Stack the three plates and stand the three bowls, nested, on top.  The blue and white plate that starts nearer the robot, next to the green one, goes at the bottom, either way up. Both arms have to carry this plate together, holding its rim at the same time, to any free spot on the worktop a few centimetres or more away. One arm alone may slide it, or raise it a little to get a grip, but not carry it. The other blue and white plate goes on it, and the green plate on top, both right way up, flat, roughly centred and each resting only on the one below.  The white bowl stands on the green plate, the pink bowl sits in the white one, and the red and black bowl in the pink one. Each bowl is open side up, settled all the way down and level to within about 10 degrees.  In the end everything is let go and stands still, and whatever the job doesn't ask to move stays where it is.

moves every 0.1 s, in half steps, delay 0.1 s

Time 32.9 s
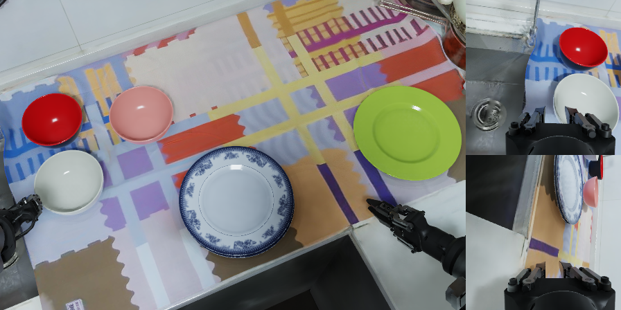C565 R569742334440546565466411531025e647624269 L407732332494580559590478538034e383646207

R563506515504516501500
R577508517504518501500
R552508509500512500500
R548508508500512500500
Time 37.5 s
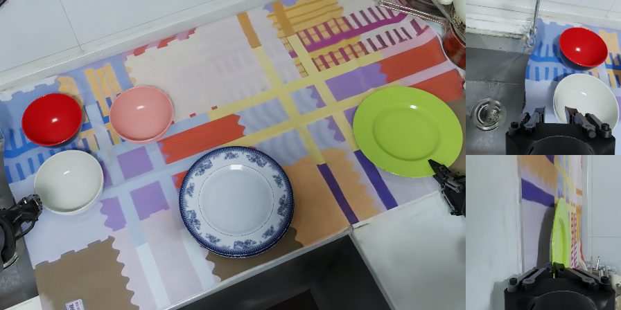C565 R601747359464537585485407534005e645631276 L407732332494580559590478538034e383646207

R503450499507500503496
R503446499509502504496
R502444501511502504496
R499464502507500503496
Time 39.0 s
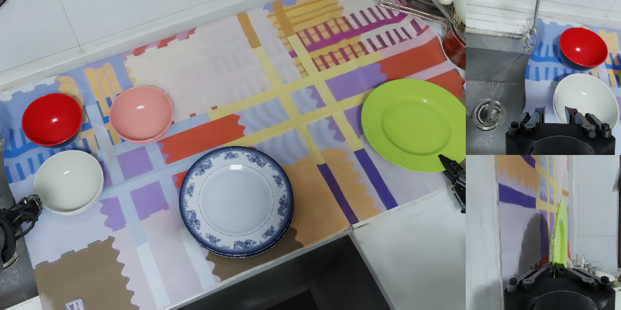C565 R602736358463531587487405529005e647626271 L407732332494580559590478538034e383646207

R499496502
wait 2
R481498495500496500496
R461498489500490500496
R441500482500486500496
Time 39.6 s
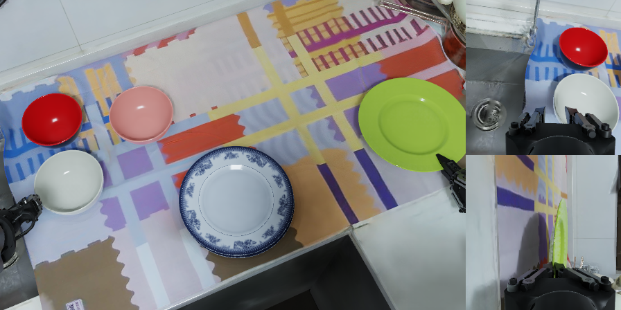C565 R598736357460531586486405528005e647627271 L407732332494580559590478538034e383646207

R433502479500484500496
R426504476499482502496
R456502485500490500496
R456502485500490500496
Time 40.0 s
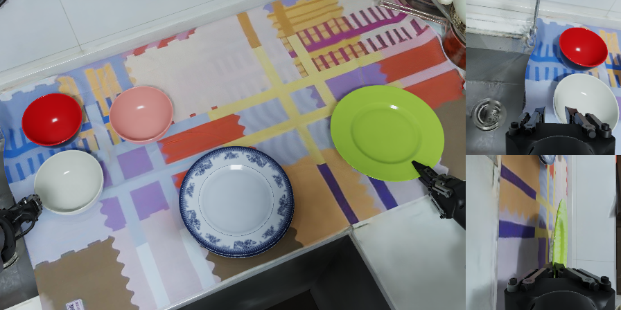C565 R586736353451530582483405526005e646628272 L407732332494580559590478538034e383646207

R441504480500486500496
R426504476499484502496
R449502483499490502496
R450500485500488500496
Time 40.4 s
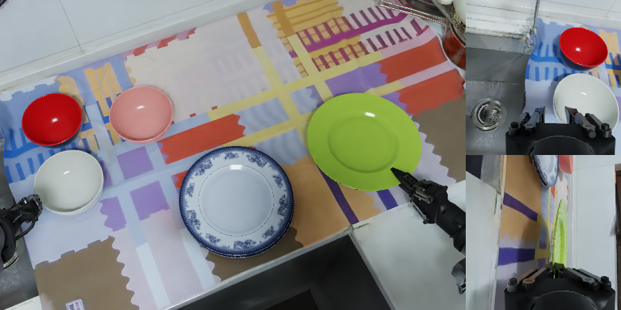C565 R575736349444530577482405524005e646629274 L407732332494580559590478538034e383646207

R439502481498484499496
R425500478500482500496
R450498485499490502496
R450500485499490502496
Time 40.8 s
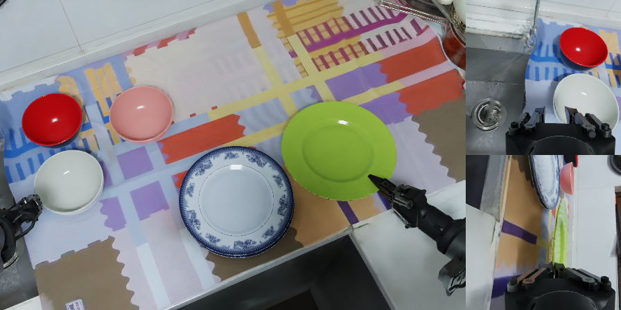C565 R564736346437531571479405522005e645631275 L407732332494580559590478538034e383646207

R439502479500486500496
R424502475500482500496
R450500485499488502496
R450498485499488502496
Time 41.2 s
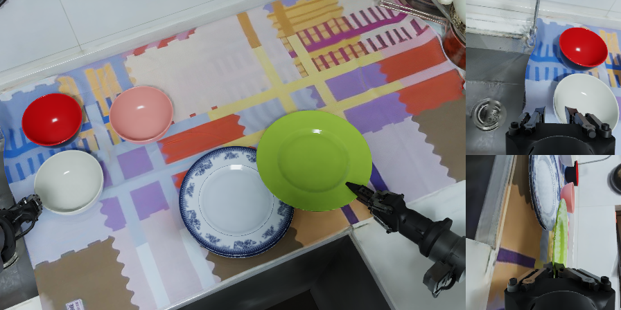C565 R553737342430531565477405520005e644633278 L407732332494580559590478538034e383646207

R438502478500486500496
R424500475500482500496
R448498484499488502496
R449498487499490502496
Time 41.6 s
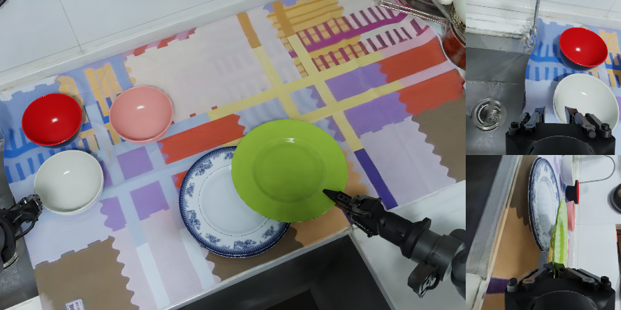C565 R542737338424531558475405517005e642635280 L407732332494580559590478538034e383646207

R438502478500486500496
R422498474499482502496
R448498484499488502496
R452500486500488500496
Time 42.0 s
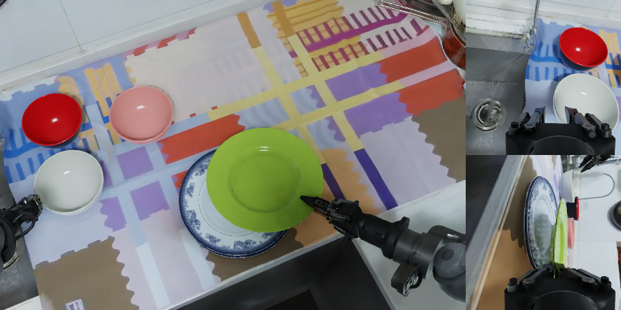C565 R531737335419530550474405515005e640638283 L407732332494580559590478538034e383646207

R451508481500488500496
R449504483500488500496
R464506488498492499496
R477510493
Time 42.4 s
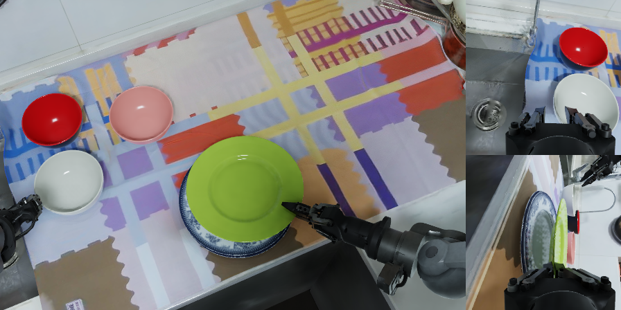C565 R523738332416531544472405513005e638641286 L407732332494580559590478538034e383646207

R483518494499498497496
R487522495
R491518495497498497496
R494516493
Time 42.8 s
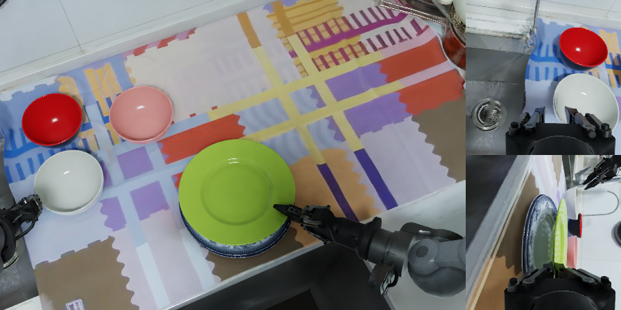C565 R520741331416533543470406514005e636643288 L407732332494580559590478538034e383646207

R497514497
R497514497499500497496
R499508497499500497514
R500504496499500497506
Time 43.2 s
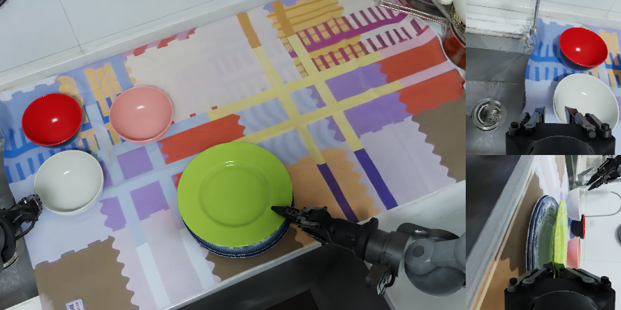C565 R519743331416534543469406514006e636643288 L407732332494580559590478538034e383646207

R500500496492500486509
R501498498488500476500
R499484502486500475508
R499484504486502475506
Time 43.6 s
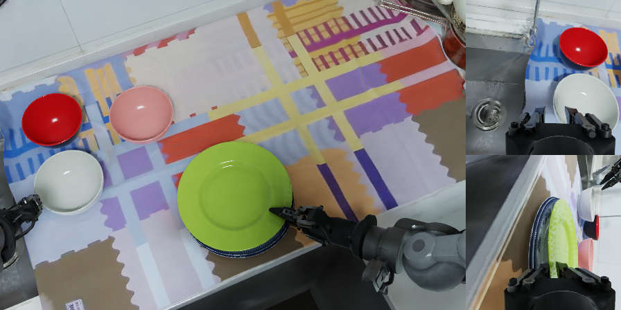C565 R520744330422549539456413521016e638640286 L407732332494580559590478538034e383646207

R499484504494502487500
R497488503
hold
hold
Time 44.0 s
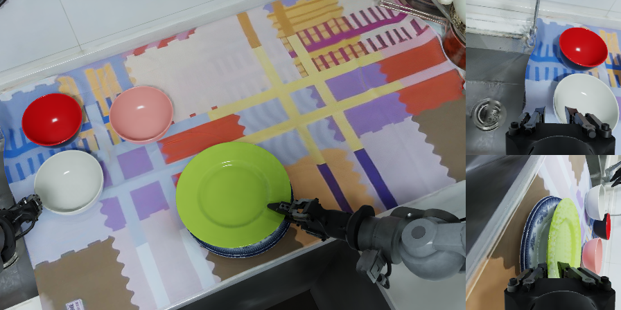C565 R519742331425554539451416524019e640637284 L407732332494580559590478538034e383646208

R503502499
R503502499
R501502498
R501504496
R501504496
R501502496
R501502496
R501504496
R501504496
R509504493 L501516509
R514504490 L499530519
R531506480 L501546526
R542506473 L497550531
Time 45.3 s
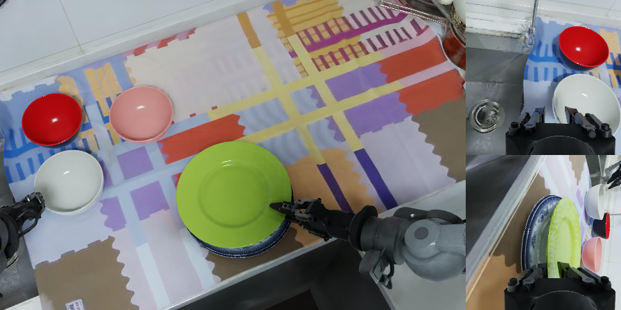C565 R521741330425553539452415523020e641635282 L407737335494580560590478538034e384648211

R560498467 L496542526
R567490464 L495534519
R569478466 L496518511502500501466
R566470467 L499508502500500500466
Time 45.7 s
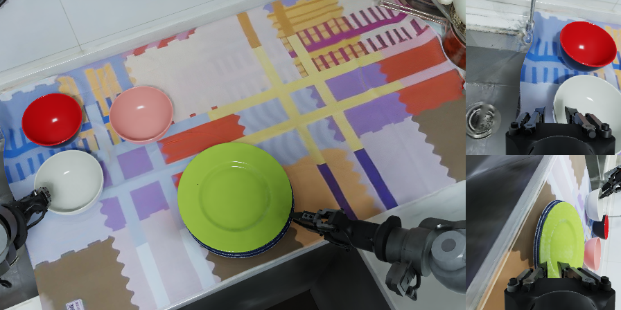C565 R532738324425554538451416523020e646629273 L407743340494580560590478538023e385650216

R558468473 L501502498500500500478
R564462473 L500474500
R570452469 L500446500
R555468480 L502440507
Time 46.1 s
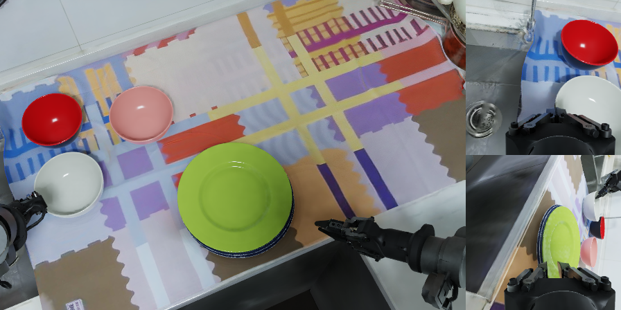C565 R543730318424554538452416523020e650620261 L406739339494580559590479539003e385650215

R533486491 L504458506
R514494492 L504476501
R509496493 L501480503
R507498494 L503482503
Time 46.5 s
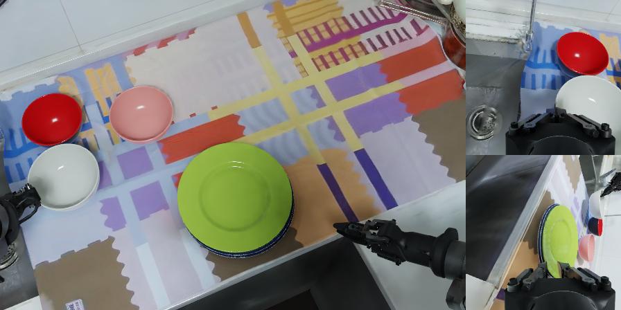C565 R547727317425554539451416523020e651615253 L406733339494580560590478538003e384647214

R507498494 L501484503
R505500493 L501484503
R505500493 L501484503e498482506
R505500493 L503484503e498482506
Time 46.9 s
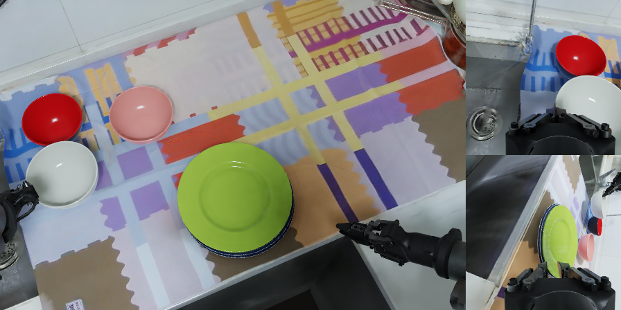C565 R548727316425554539451416523020e651614252 L406731339494580560590478538003e384646214

R504500495 L501488503
R503500497 L502494501
R501502496
R501502496
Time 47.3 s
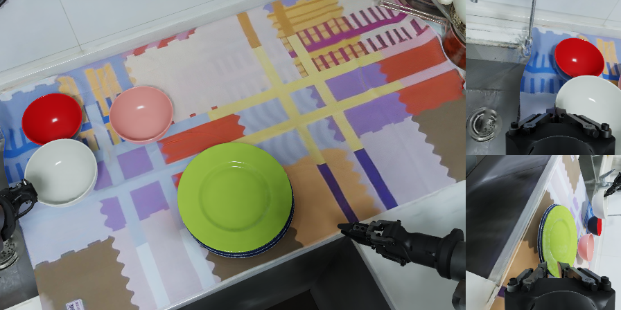C565 R549726316425554539451416524020e651614252 L407730340494580560590478538003e384645215

R501502496
R501502496
R500504496
R500504496
R500502496
R501502496
R501504496
R501504498
R501504498
R501504498
R501504498 L517500500
R503504499 L535500498499502502498
R503502499 L562500500
L575502499498506499498
L578504498498508499498
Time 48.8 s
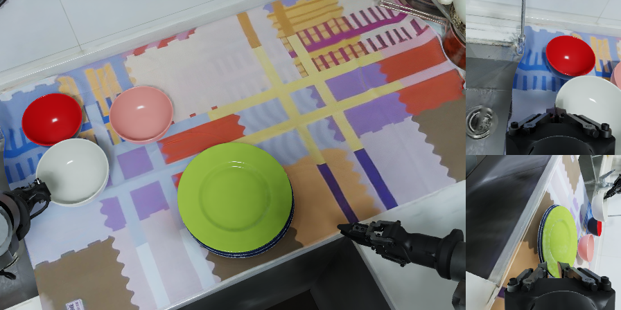C565 R549726316425554539451416524020e651614252 L416729339494580559591479537003e384645217

L574502496
L577504495500504500498
L583504495500506500498
L581504495500508500498
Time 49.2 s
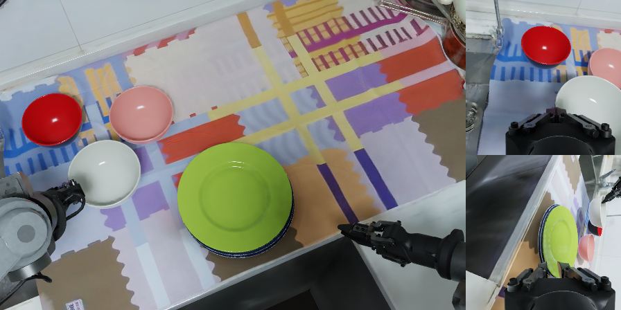C565 R549726316426554539451416524020e651614252 L430729339495580560592480534003e386647222

L581502497498508499498
L579502496e519530529
L578502498500506500498e521536529
L581502497500506500498
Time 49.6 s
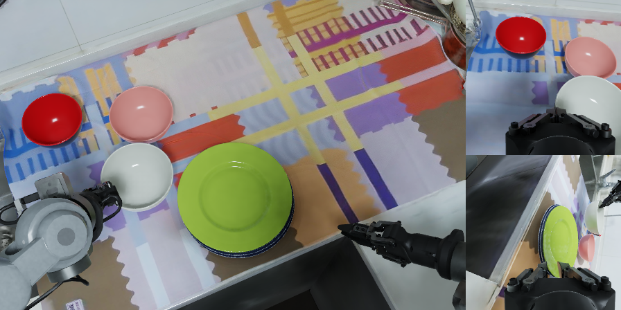C565 R549726316426554539451416524020e651614251 L446730338497581559593481531003e390651229

L578500498500506500498
L580500498
L577504495500504500498
L579504494500506500498
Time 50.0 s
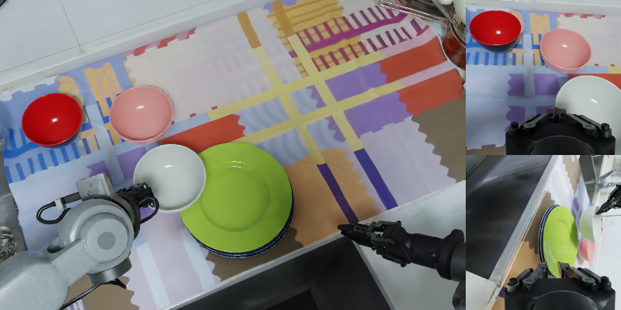C565 R549726316425554539451416524020e651614251 L460729338498581559594481528003e394656236

L579502496500506500498e534532534
L576502497500506500498e536534535
L578502498498506499498
L548502499
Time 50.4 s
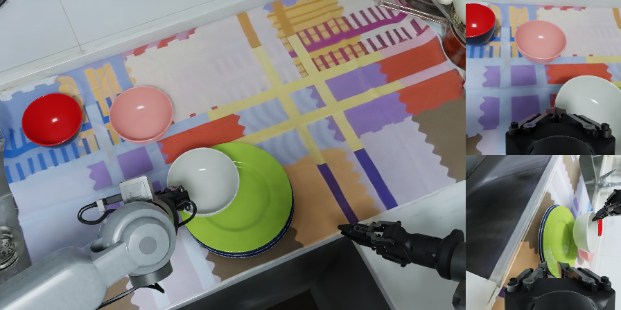C565 R549726316425554539451416524020e651614251 L476729337500581559595482524003e400660243

L537510499
L535518498500500500498
L544518497
L530514499499502502498
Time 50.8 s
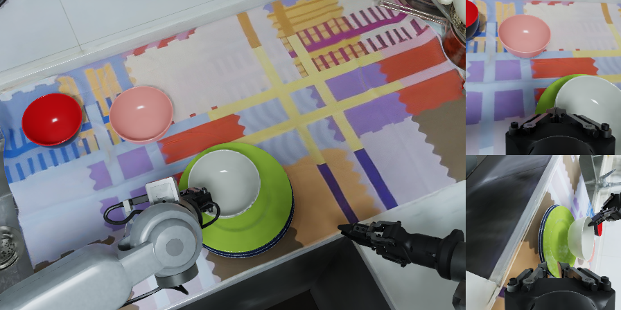C565 R549726316425554539451416524020e651614251 L483731337501581559595482523003e405662247

L518518498
L511520500
L506522500
L508518501
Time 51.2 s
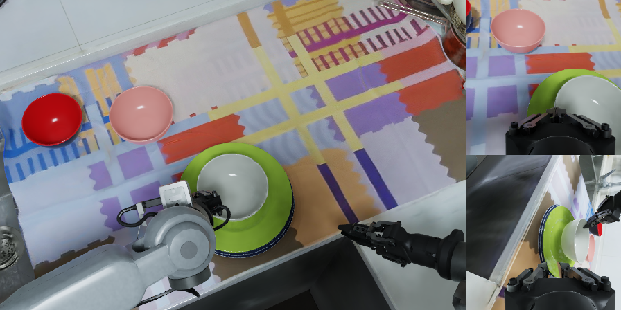C565 R549726316425554539451416524020e651614251 L486734337501581559596483523003e407664249

L507518498
L505512498
L504512500
L504512501
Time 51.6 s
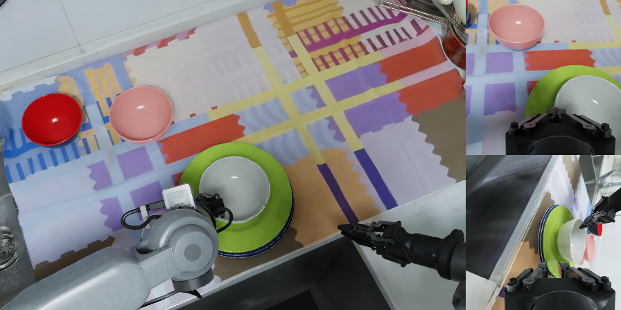C565 R549726316425554539451416524020e651614251 L486737337501581559596483523003e408665249

L502510501500500500520
L502506501501500498520
L502504501501500498516
L501504498500500500505
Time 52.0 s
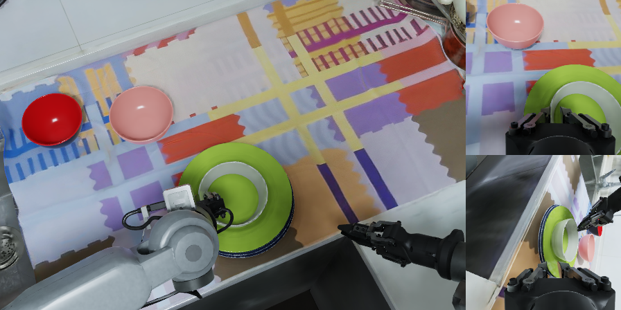C565 R549726316425554539451416524020e651614251 L487738337501581559596482523021e408666249

hold
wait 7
L500490496
L498478489
L481466499501496498500
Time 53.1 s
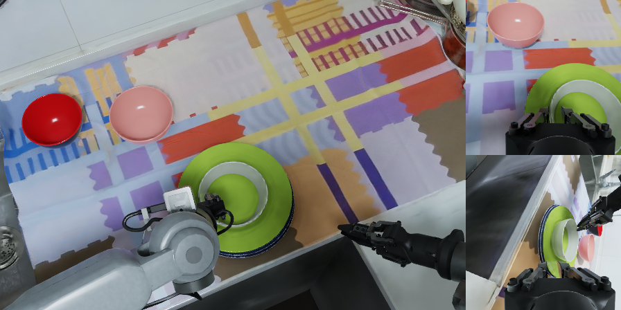C565 R549726316425554539451416524020e651614251 L487737336501581559596482523022e407665248

L465462514501492498500
L447474531500490500507
L443488542503488499507
L435496548503486499505
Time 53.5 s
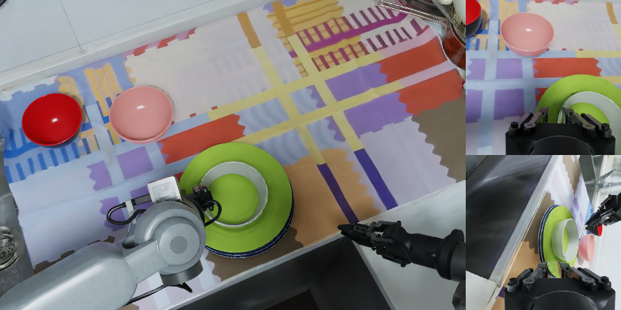C565 R549726316425554539451416524020e651614251 L478732340498581559594481529027e405663247

L459498529500492500500
L460496532500492500505
L451498539501488498505
L437496549503486499500
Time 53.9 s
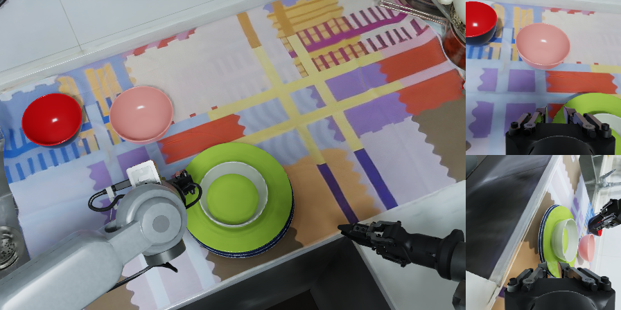C565 R549726316425554539451416524020e651614251 L469732347494581559592481535032e404662247

L456496532500490500500
L456498532500490500505e503506499
L450496541501490498505e504510500
L438500545501486498500
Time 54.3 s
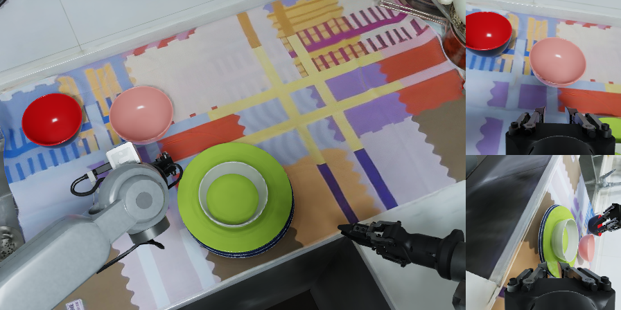C565 R549726316425554539451416524020e651614251 L460732354491580559589480542036e404662247

L458500531501490498500
L466500528501492498500
L463498531501492498500
L457496533502490501500
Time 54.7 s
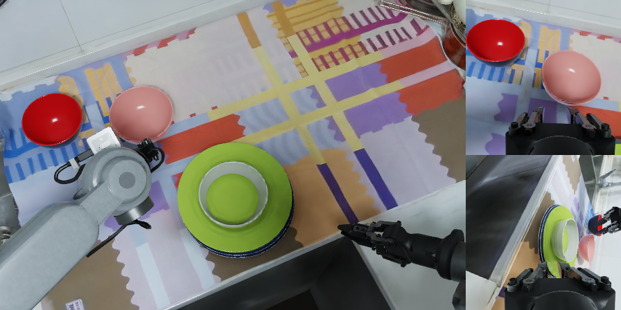C565 R549726316425554539451416524020e651614251 L451732360487580558586479547037e405662247

L466496528502492501500
L474496522
L481496516501496498500
L484496513
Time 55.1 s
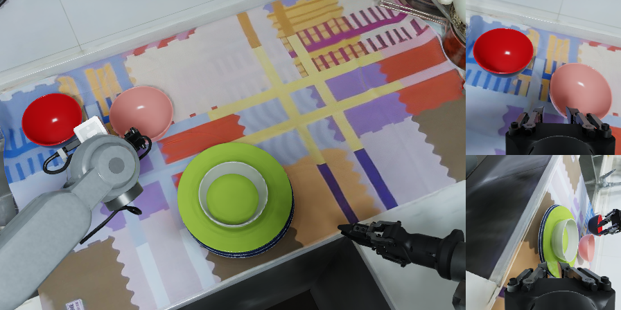C565 R549726316425554539451416524020e651614251 L446733364485580558584479551037e406662248

L487496512500496500500
L485494511
L487494512e504508500
L487496512501498498500e504508500
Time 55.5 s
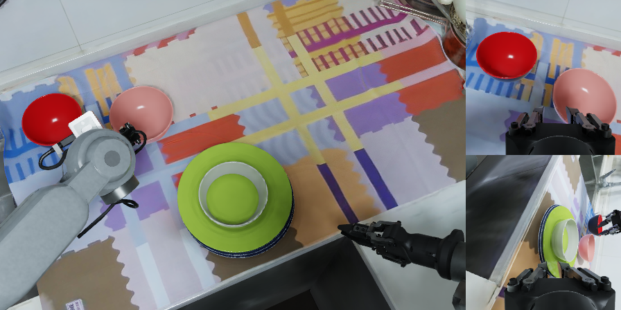C565 R549726316425554539451416524020e651614251 L443732367484580558583479552037e406662249

L488500510
L493500506
L497498503
L501496503
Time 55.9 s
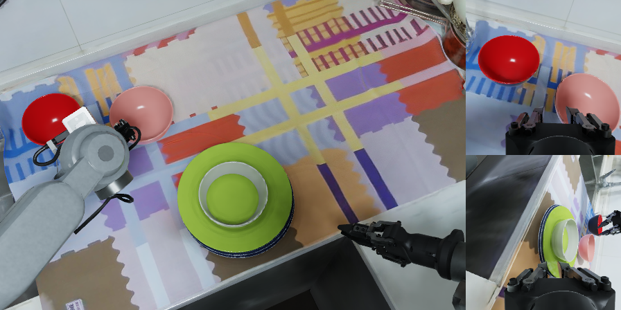C565 R549726316425554539451416524020e651614251 L441732367484580557582479553037e406662249

L501496503
hold
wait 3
L499512508
L498522516
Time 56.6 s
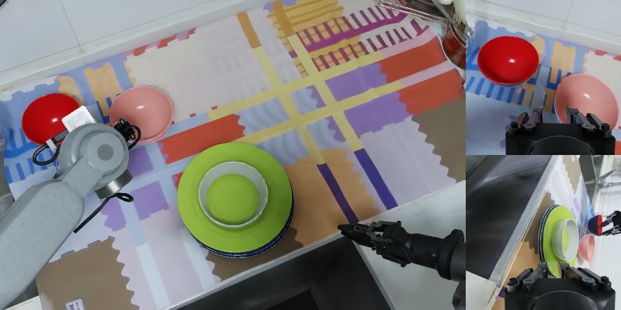C565 R549726316425554539451416524020e651614251 L442732369484580558582478553037e407663250

L493538523
L490548526
L488542519
L489532513
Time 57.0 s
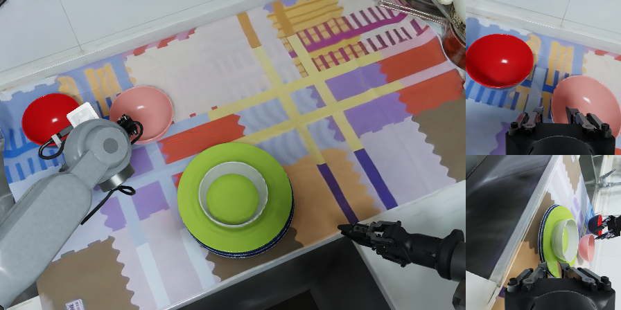C565 R549726316425554539451416524020e651614251 L441739374485580558582478553037e410664252

L492518505499498502463
L496510499499498502463
L499504497500498500475
L499504497500500500494
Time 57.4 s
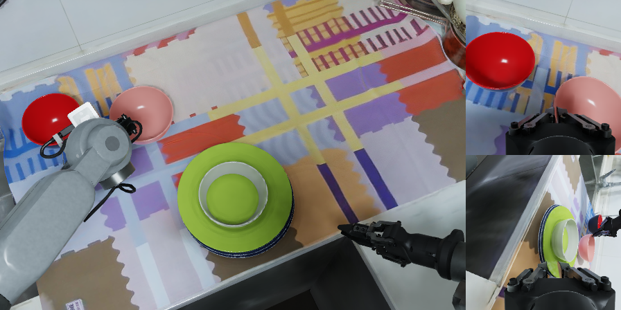C565 R549726316425554539451416524020e651614251 L440741375484580558582478553002e412665253

L501504498
L499504497
L499504497
L499488497
L499470497
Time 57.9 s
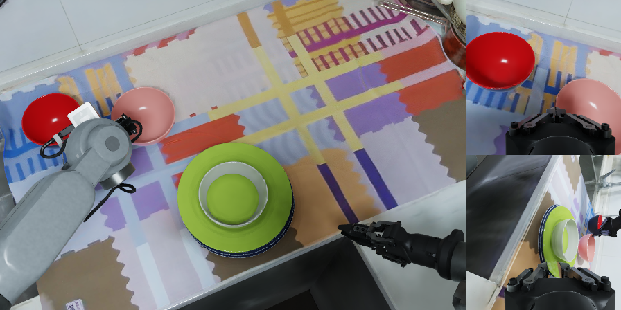C565 R549726316425554539451416524020e651614251 L440740374484580558582478553002e411664253

L500436500
L501414503e490486498
L502422505e494492498
L503446503
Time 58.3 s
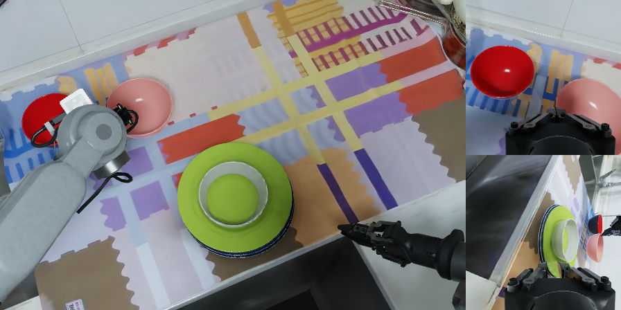C565 R549726316425554539451416524020e651614251 L440727375484580558582478553002e410662253

L501474498
L498488499
hold
hold
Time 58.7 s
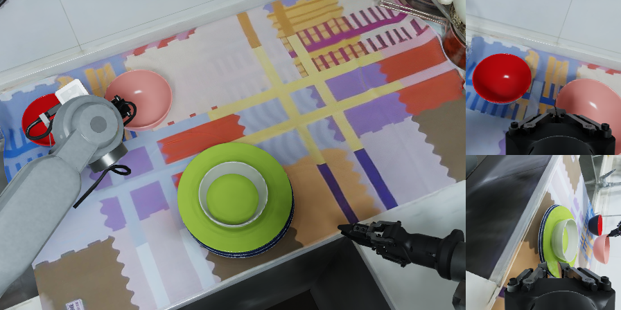C565 R549726316425554539451416524020e651614251 L440724374484580558582478553002e409661253

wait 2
L512500490500502500499
L526500478500506500499
L546500464498510499499
L556502455498512499499
L559500456500512500499
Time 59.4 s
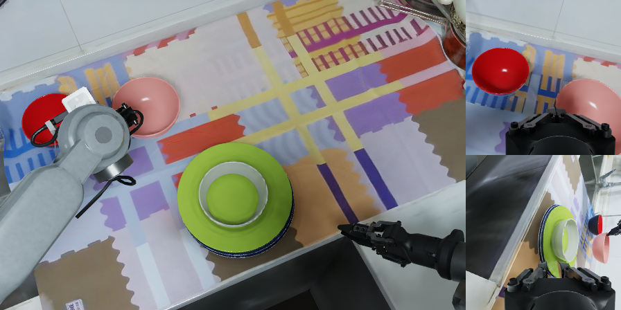C565 R549726316425554539451416524020e651614251 L447723368487580558585479549002e407662251

L558500454498514499499
L561498453498514499499
L559498452500514500499e499520485
L563502451500514500499e501522485
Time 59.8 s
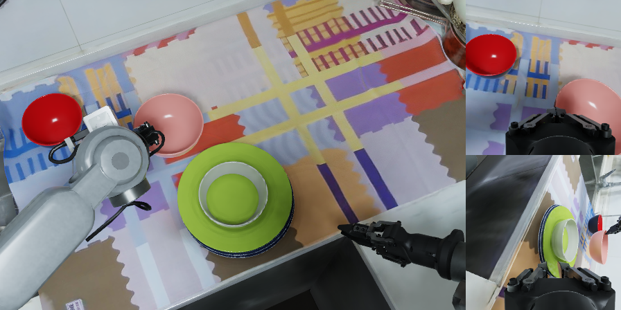C565 R549726316425554539451416524020e651614251 L459722359492581559589479541002e406663248

L562500451498514499499
L561496453498514499499
L559500452498512499499
L562504451498514499499
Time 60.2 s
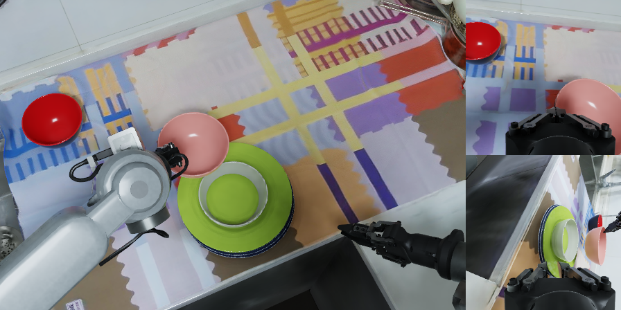C565 R549726316425554539451416524020e651614251 L470722350497581558592479533002e406666246

L562502451498514499499
L559510452500512500499
L558520454501512498499
L543520465498510499499
